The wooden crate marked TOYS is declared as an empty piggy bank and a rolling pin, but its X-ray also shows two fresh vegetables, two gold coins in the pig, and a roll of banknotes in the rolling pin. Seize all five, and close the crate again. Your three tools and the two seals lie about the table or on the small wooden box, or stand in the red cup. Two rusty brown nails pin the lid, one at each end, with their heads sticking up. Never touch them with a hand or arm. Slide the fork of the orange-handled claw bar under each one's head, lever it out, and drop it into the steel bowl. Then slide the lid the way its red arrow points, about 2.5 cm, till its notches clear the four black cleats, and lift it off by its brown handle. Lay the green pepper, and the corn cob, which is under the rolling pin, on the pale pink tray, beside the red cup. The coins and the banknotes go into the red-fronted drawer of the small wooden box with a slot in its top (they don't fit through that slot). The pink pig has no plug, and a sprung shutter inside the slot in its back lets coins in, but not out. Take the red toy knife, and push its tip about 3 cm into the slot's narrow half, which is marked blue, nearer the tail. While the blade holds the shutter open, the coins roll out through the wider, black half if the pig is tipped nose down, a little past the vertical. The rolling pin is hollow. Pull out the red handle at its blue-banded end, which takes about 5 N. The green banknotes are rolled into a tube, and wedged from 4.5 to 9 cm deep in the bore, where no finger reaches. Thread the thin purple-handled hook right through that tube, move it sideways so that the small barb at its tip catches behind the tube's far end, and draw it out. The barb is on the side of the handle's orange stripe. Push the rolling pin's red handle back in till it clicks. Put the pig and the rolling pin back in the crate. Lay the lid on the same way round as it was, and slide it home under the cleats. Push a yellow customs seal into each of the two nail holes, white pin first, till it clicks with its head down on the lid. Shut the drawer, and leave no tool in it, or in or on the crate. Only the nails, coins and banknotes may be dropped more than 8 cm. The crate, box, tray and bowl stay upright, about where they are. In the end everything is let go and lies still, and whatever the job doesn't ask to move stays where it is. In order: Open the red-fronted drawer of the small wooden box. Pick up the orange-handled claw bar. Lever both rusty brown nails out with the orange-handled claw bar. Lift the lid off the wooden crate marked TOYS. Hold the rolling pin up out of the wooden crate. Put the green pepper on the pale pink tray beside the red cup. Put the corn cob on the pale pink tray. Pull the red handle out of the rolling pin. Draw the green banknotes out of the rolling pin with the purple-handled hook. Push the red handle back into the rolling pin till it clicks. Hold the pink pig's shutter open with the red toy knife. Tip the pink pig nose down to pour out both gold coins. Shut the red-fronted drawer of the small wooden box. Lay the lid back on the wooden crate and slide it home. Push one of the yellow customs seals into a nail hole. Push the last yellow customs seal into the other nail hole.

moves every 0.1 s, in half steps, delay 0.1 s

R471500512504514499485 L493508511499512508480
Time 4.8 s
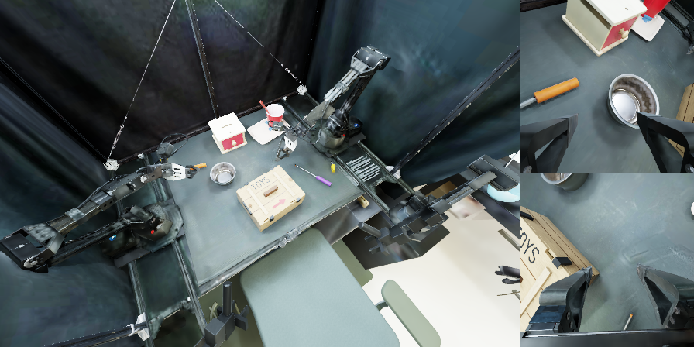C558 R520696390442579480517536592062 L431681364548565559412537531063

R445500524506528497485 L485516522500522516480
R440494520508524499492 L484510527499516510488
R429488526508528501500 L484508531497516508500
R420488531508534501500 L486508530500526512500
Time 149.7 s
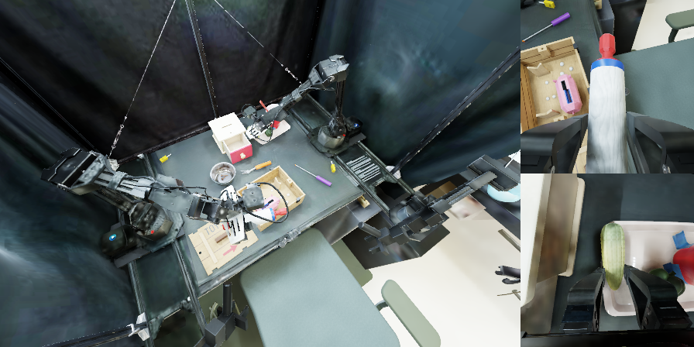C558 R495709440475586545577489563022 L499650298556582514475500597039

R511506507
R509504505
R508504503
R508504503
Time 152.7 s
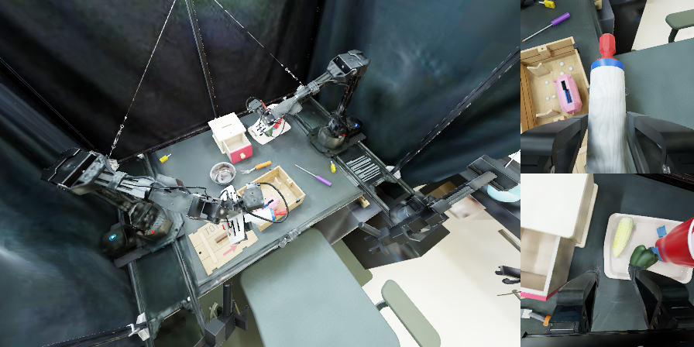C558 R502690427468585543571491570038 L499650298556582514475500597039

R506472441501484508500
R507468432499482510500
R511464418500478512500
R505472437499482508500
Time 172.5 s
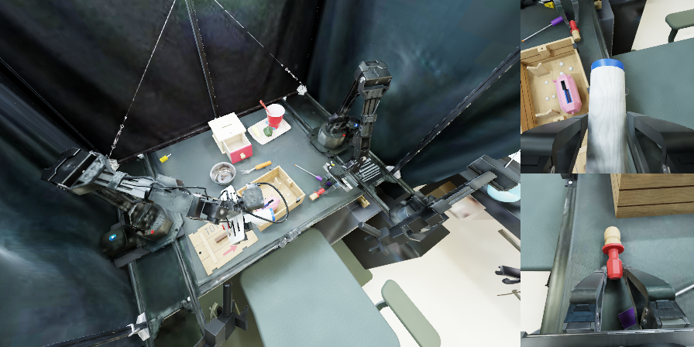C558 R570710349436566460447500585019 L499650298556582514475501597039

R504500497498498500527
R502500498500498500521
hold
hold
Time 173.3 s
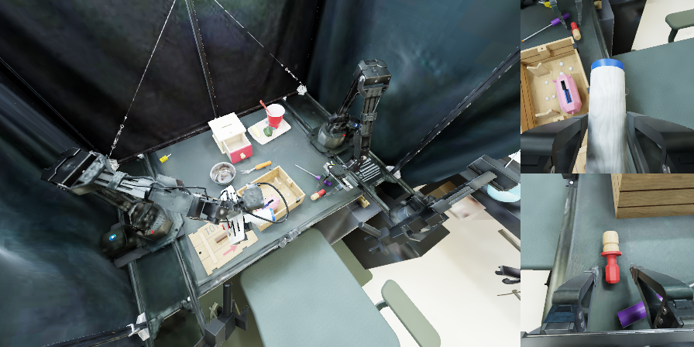C558 R570708349437566460446499584044 L499650298556582514475501597039

R504434501492520501500
R506446511494532501500
R506452515496538501500
R509466519498542502500
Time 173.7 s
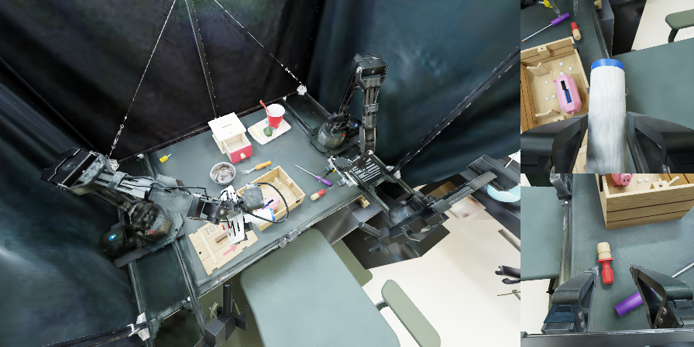C558 R570698352431565468458500591044 L499650298556582514475501597039

R509476521499542504500
R509486521499542504500
R509490521497544505500
R509494521496544503500
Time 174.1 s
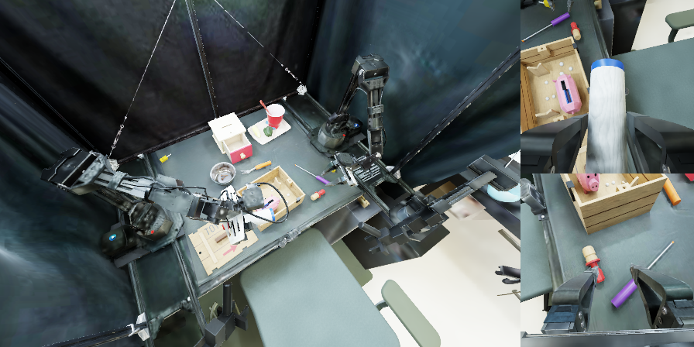C558 R571695357424563488483498598044 L499650298556582514475501597039

R509496521496542503500
R507498521497542505500
R505502522497544505500
R507510521497542505500
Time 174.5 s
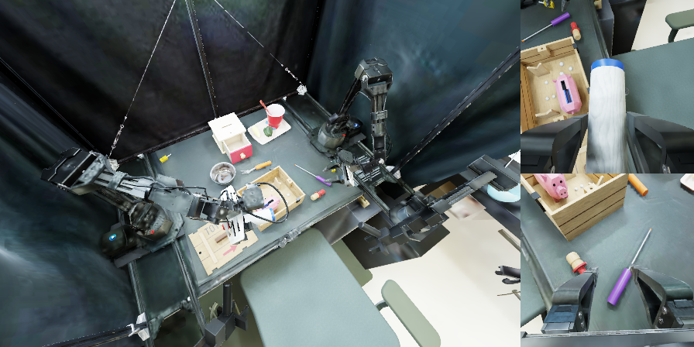C558 R572695363422561508509498600044 L499650298556582514475501597039

R504516518498538502500
R504514512498530502500
R501514508498524502500
R501512506496520503500
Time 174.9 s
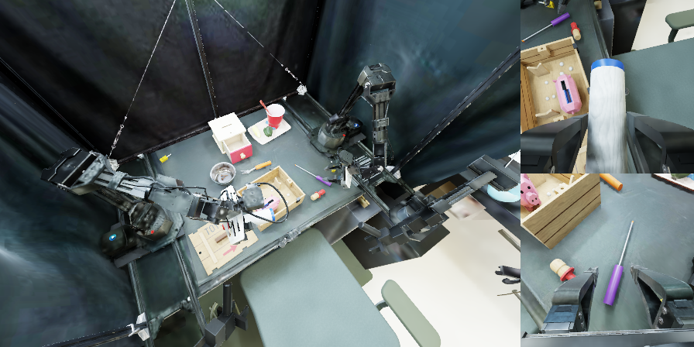C558 R573698367424560524529498596044 L499650298556582514475501597039

R501512504496518501500
R500512502496516501500
R500512502498516502500
R498510502498516502500
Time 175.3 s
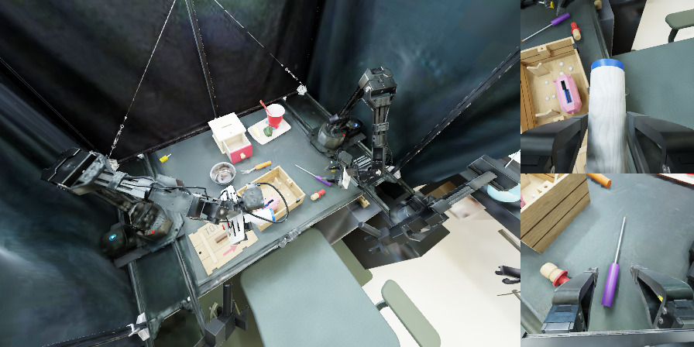C558 R574701369426559531538499593044 L499650298556582514475501597039

R500506500498512500500
R497500496496508501500
R499498494
R499498492
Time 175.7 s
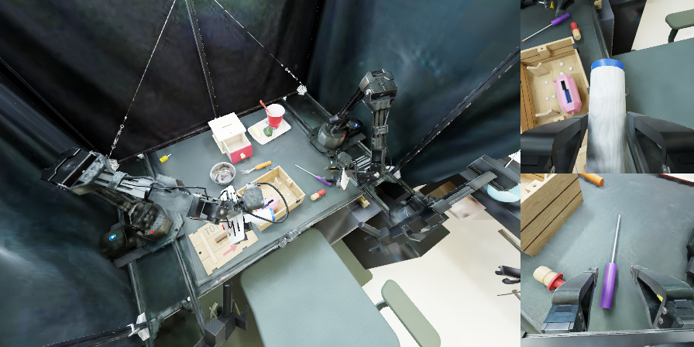C558 R574702370427559535542499591044 L499650298556582514475501597039

R499498492
R499496494
R499496494
R497496494
R499496492
R499496492
R499496492
R497496494
R499496492
R499498496
R499498496
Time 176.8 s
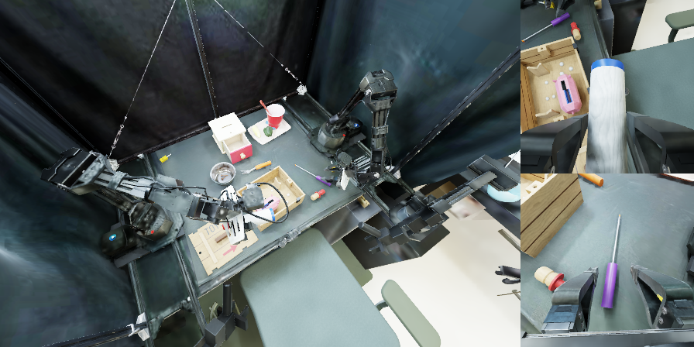C558 R574702370427559535543499590044 L499650298556582514475501597039

R499498496
R499498496
R499498496
R497498496
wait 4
R498512500
R498524502502498502500
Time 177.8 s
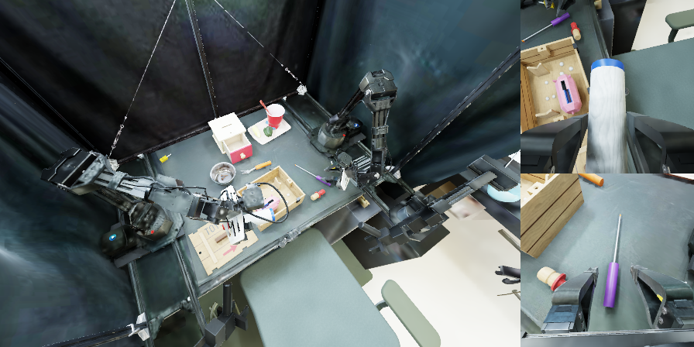C558 R574702369428559535544500590044 L499650298556582514475501597039

R498532502
R499532504
R499528504
R499518506
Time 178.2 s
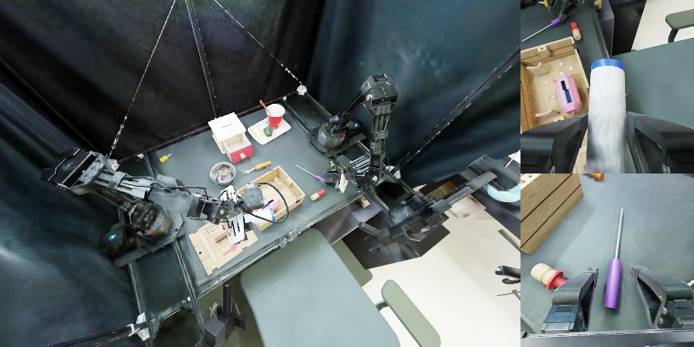C558 R574707369427559535544500590044 L499650298556582514475501597039

R499514506
R499516508
R499518506
R499520508
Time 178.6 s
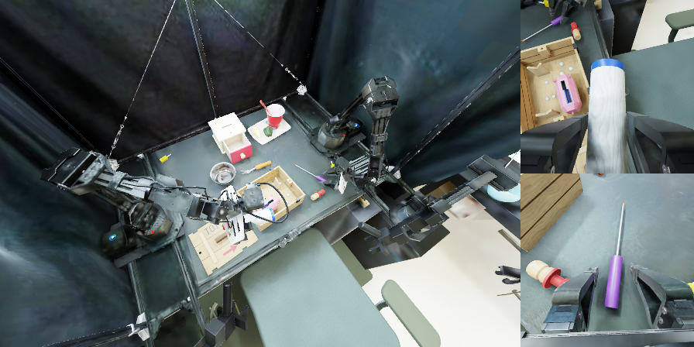C558 R574709369427559535544501590044 L499650298556582514475501597039

R499520508
R499514508
R499508508
R499504508
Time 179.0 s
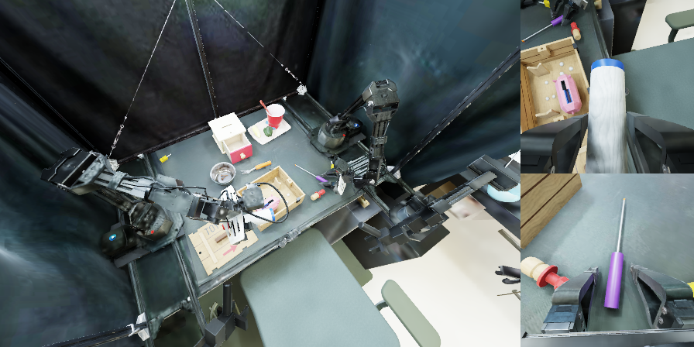C558 R574712369427559535544501590044 L499650298556582514475501597039

R499502508
R499502508
R499502508
R499502506
R499502508
R499502508
R499502508
R499502508
R499502508
R499502506
R501502506
R501502506
R499502506
R499502506
R499502508
R499502506
R499502506
R501502506
R501502506
R501502506
R499502506
R499502506
R499502508
R499502508502500500460
R499502508502500500460
R499502506502500500469
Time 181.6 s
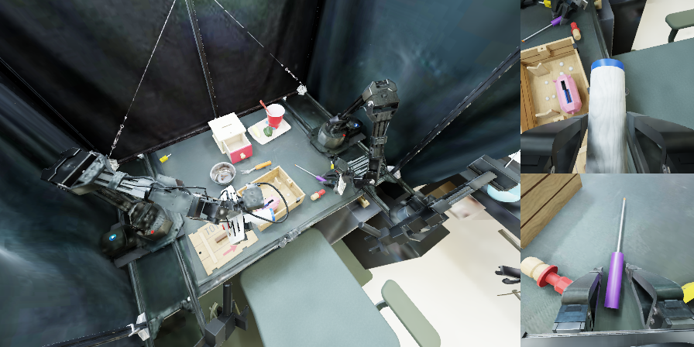C558 R574712368427559535544501590025 L499650298556582514475501597039

R499502506502500500481
R499502508502500500482
R499502506502500500482
R499502508
R499502506
R499502506
R499502506
R501472506
R500444502500500498490
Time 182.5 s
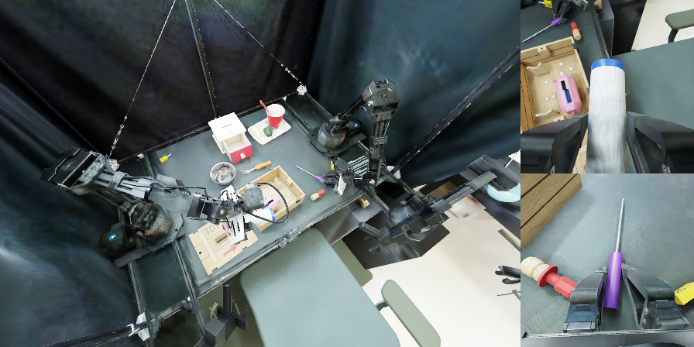C558 R574711369427559535544500590019 L499650298556582514475501597039

R505414507498492498490
R508400513500482500490
R508390513502472502490
R509384505502464502490
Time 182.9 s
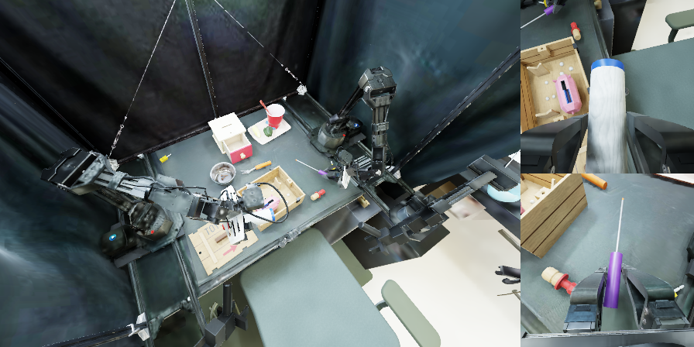C558 R574697369426559531539501592019 L499650298556582514475501597039

R498388470498460500490
R488396441498462500490
R480400412498462502490
R476400402496464503490
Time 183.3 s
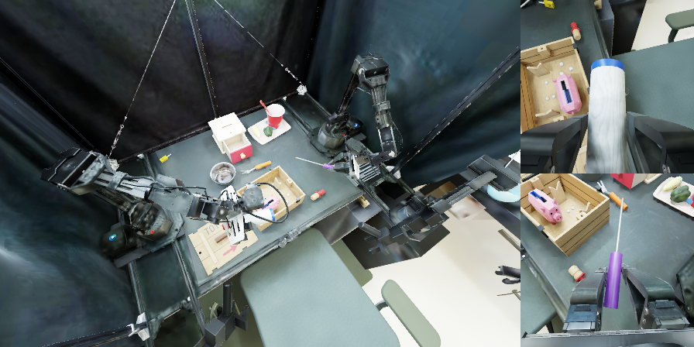C558 R573678363421559513516499599019 L499650298556582514475501597039

R472400399496464503490
R473402397494464501490
R473404395494464501490
R473408393496464501490
